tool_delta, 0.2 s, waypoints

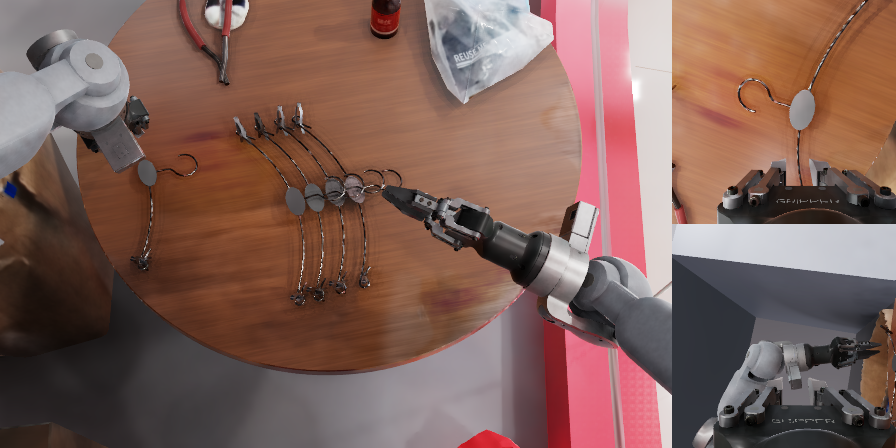R 69 820 395, -90 -19 38, -12 97 21, 25. L -303 975 557, -7 95 31, -85 11 -52, 24. Camera 1036, 0 92 40, 100 0 0

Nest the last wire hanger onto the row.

R500500500500500500501 L499501530499500500501
